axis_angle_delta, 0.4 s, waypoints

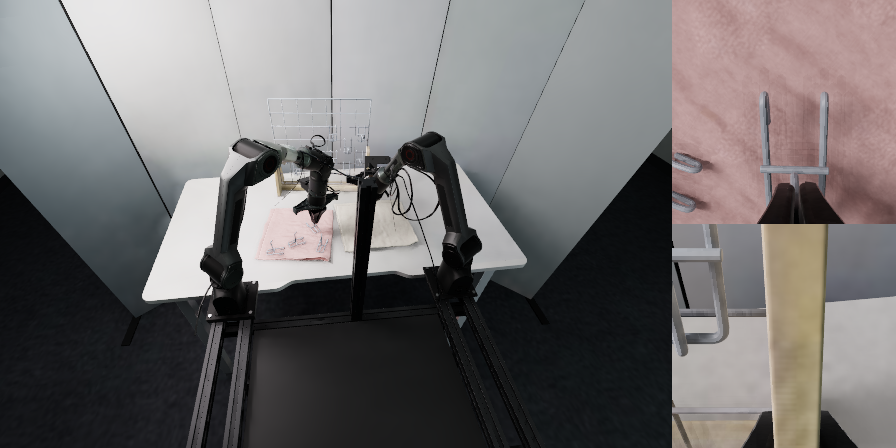R 474 -148 88, 91 -11 -41, -11 -99 1, 11. L 273 69 67, -1 12 -99, 49 -86 -11, 2. Camera -487 81 780, 71 -8 -70, -11 -99 0

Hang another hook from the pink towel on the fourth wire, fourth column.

right position: -0.1 0.2 0.1; rotation: 0.77 -0.44 0.46 0.3; gripper: 0.0
left position: 3.0 -0.8 5.8; rotation: -0.85 -0.43 -0.31 21.6; gripper: 0.0
